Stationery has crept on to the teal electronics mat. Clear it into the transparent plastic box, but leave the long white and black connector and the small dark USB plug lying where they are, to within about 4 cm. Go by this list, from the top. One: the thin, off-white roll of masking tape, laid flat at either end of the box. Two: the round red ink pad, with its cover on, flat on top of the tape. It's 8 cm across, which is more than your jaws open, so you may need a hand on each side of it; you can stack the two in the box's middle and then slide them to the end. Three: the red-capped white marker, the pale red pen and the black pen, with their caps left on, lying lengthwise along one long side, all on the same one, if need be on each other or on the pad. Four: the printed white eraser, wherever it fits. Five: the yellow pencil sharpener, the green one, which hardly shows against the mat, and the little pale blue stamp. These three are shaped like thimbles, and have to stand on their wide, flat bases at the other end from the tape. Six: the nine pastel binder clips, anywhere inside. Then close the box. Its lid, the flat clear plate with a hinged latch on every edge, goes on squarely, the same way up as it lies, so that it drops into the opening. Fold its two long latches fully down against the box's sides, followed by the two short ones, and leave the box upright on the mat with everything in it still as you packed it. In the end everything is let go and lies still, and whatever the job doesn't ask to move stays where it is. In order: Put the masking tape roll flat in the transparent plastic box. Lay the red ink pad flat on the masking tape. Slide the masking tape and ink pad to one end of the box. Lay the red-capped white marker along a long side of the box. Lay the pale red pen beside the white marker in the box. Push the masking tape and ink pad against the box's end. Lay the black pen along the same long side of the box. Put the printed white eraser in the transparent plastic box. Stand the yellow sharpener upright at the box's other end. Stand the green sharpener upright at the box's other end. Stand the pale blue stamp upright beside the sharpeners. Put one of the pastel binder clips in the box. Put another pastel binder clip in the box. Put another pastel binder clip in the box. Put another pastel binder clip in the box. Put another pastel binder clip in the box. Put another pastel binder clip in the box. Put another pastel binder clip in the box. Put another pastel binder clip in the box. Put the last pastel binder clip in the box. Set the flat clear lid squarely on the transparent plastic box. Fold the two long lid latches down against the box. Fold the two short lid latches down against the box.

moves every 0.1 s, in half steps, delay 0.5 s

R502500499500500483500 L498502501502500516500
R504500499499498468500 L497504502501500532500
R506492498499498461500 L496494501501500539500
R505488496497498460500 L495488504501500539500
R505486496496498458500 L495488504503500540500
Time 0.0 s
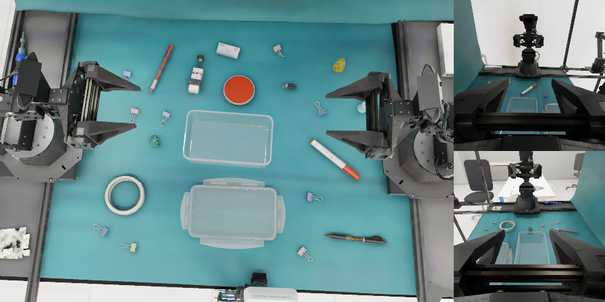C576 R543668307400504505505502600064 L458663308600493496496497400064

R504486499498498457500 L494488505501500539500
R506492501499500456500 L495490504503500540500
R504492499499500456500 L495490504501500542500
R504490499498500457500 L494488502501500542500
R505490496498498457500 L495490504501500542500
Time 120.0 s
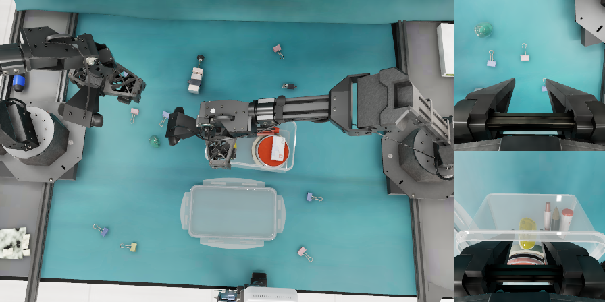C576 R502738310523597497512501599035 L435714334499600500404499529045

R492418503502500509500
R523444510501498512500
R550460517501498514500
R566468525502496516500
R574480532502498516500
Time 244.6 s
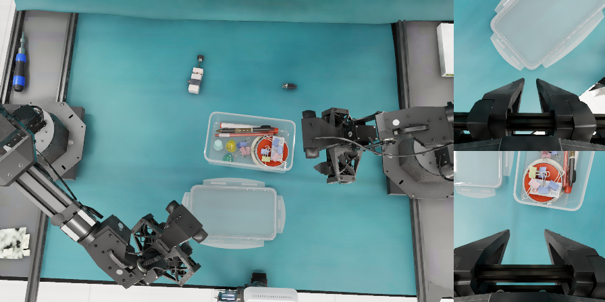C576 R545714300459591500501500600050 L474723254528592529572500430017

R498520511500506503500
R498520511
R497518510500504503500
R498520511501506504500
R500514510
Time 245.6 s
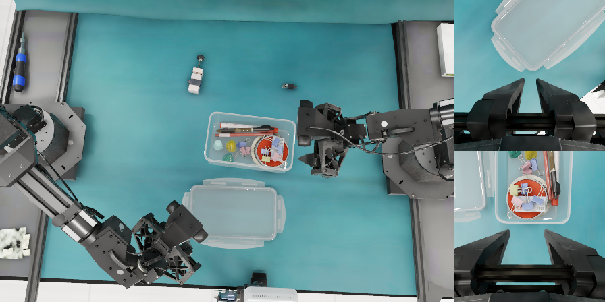C576 R540720305451587505511500599050 L474724254528591530571501430017

R504504502
R502502503
hold
hold
hold
hold
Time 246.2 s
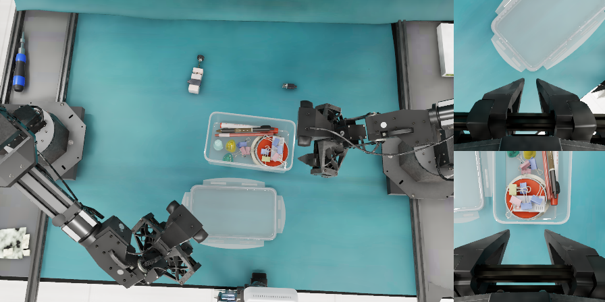C576 R540721305451587506512500599050 L474724254528591530571501430017

hold
R501518504
R502536509
R500556507
R500568503
R500562500
R502552499
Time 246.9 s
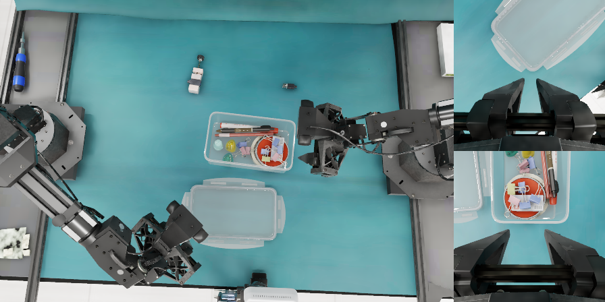C576 R540721306450587506512500599050 L474724254528591530571501430017

R503530500
R504514499
R504506499
R502504499
R494504502
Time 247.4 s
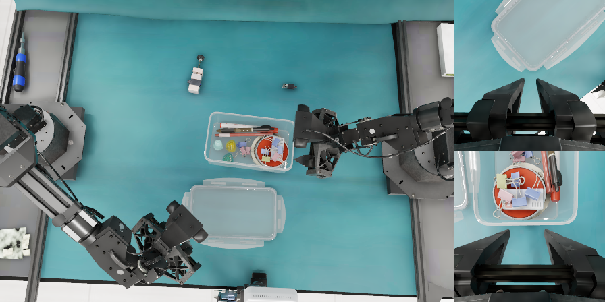C576 R540734307451587506514501599050 L474724254528591530571501430017

R486502501
R475500504
R466496505
R464496509500498500500
R462496509
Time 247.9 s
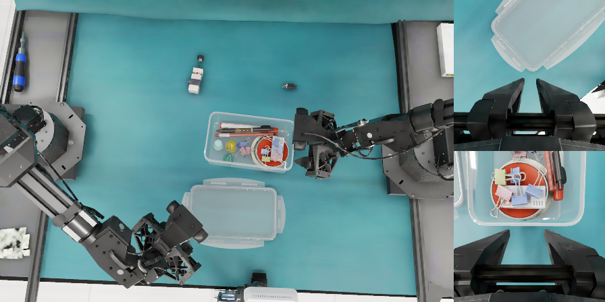C576 R541736307451587506512500599050 L474724254528591530571501430017

R460494510498500501500
R459494508
R459494508500500503500
R459494508
R459492508500498503500
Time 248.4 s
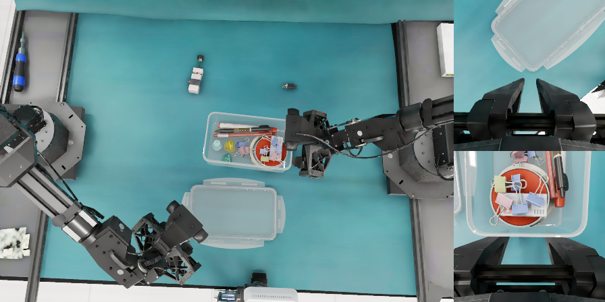C576 R536736308452588505510499600050 L474724254528591530571501430017

R456490508
R459492508498498501500
R459492508
R468492507
R474490505
